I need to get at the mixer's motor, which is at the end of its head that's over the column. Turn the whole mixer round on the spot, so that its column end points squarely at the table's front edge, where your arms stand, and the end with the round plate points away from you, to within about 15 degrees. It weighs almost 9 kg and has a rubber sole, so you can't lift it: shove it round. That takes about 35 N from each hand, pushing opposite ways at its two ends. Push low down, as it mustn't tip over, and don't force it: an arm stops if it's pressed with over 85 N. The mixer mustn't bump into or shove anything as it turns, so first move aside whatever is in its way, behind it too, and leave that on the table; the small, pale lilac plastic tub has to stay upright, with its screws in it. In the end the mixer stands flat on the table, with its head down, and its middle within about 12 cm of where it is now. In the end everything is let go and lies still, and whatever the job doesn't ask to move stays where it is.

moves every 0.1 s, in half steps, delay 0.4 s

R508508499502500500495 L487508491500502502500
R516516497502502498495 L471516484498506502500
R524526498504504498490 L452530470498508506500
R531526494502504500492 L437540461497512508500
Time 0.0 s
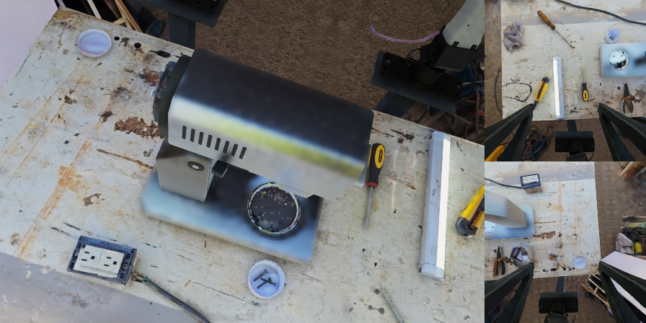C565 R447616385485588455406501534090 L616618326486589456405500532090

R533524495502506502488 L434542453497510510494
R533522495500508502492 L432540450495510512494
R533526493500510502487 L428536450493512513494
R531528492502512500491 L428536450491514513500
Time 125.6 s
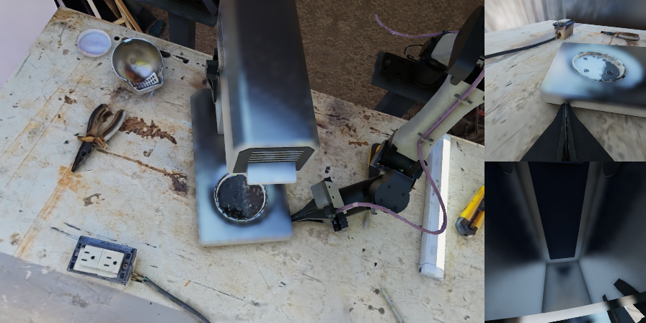C565 R514668362498525403400498501080 L543688308411537476474500596000

hold
hold
hold
R508480497490498497490 L481502507500506500500
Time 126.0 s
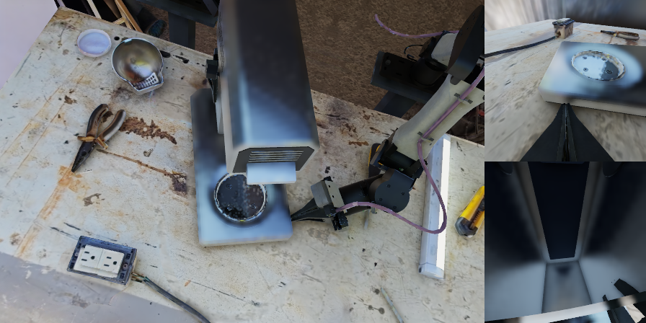C565 R514668362498525403400498501080 L544688308411538476474499596000

R516460495482498495490 L463506509500510500500
R524440496475498492490 L446512524500516500500
R528420498467500489490 L433520539502520498500
R534416503467512487490 L427518538502520498500
R539410509465522487490 L423518538502518500500
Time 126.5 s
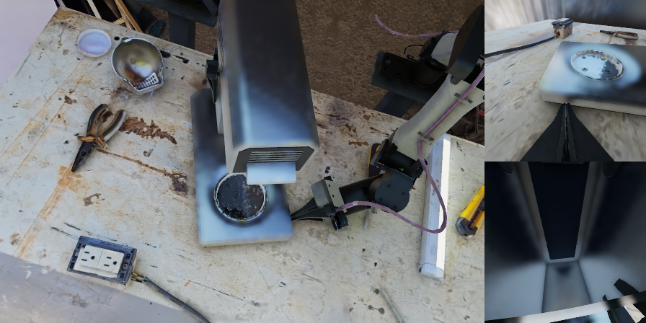C565 R514668362498525403400498501080 L543688309410538476474500597000

R545406516463532485490 L417514535500518500500
R500500500500500500490 L500500500500500500500
R500500500500500500490
L506500502
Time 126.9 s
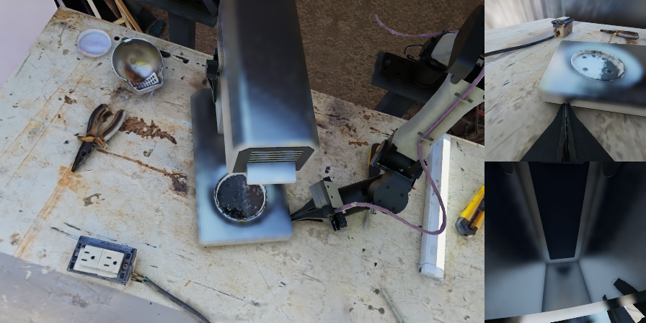C565 R514668362497525403400498502080 L543688308411539477475499597000

L506500504
L504500504
hold
hold
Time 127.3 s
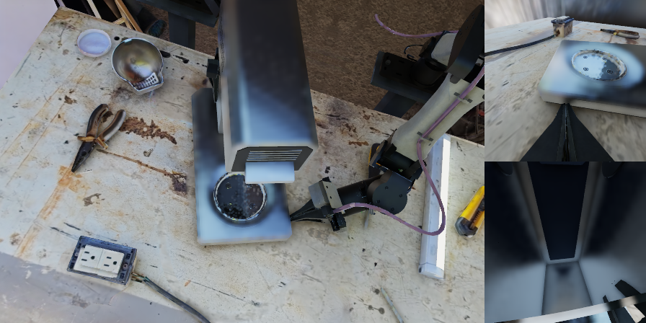C565 R514668362496524403400499503080 L543688308411539477475499597000

hold
R508478501492502497490 L484502505498504502500
R516456499482504495490 L465502507498508504500
R522436500475504492490 L448510524500514502500
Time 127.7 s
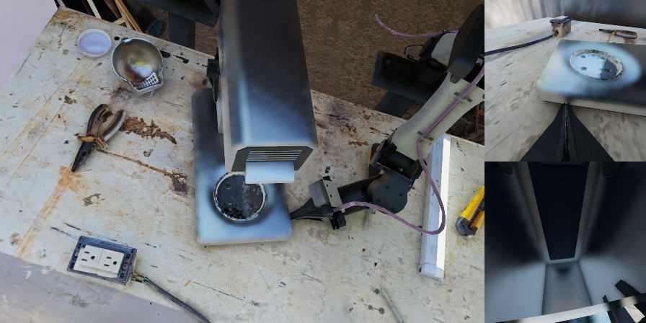C565 R514668362496524403400499503080 L543688309411539478476499597000

R526414500467506487490 L433518539502518500500
R532410507465518487490 L427518536500518500500
R535406511465528487490 L423518536500518500500
R541400517463540485490 L417518535500518500500
R500500500500500500490 L500500500500500500500
R500500500500500500490 L500500500500500500500
L498496504
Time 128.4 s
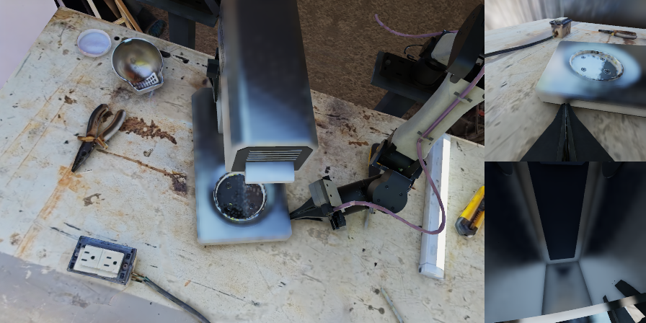C565 R515668362494524403400498506081 L543688309410539478476499597000

L496498506
L496498504
L496500504
L498502504
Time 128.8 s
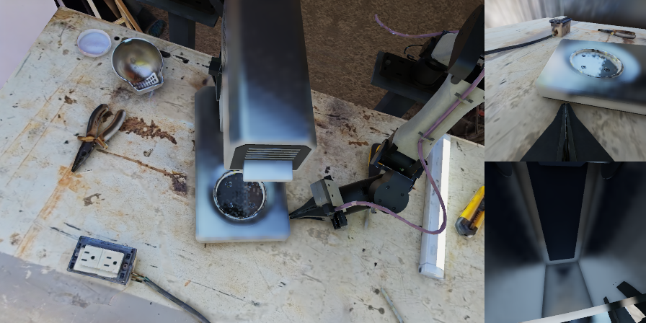C565 R515668362492524403400499508081 L544689310410539478476499597000

L498500504
R514480499492506499490 L472502502500508500500
R528458500484510497490 L446504498498516502500
R530438498477512492490 L428512516500520500500
R538418499469512489490 L419526538502524498500
R542412505469524489490 L417524537500520498500
R500500500500500500490 L500500500500500500500
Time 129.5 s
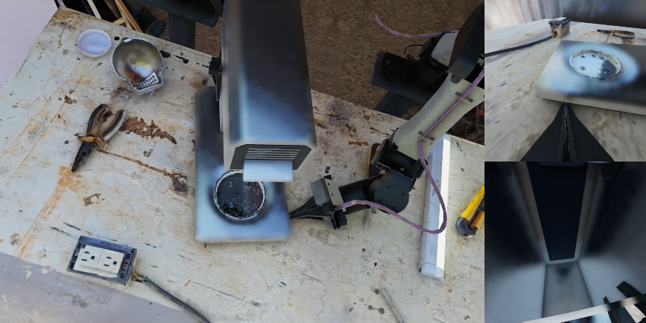C565 R515668362492524403400499508081 L543688309410538479477500597000

R500500500500500500490 L500500500500500500500
R496504494 L500504506
R500502496500494500490 L496502506
R500502496498494500490
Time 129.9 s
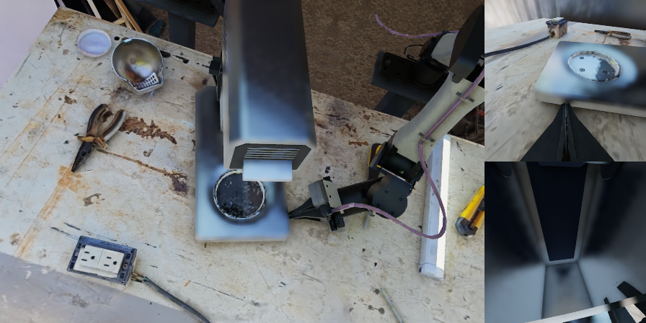C565 R516668363489524403401498511081 L542687309409538482480498598000

R502502496500494500490 L498502502
R502502496500494500490 L498502502
R500502496 L498502502
R500502496 L498502502
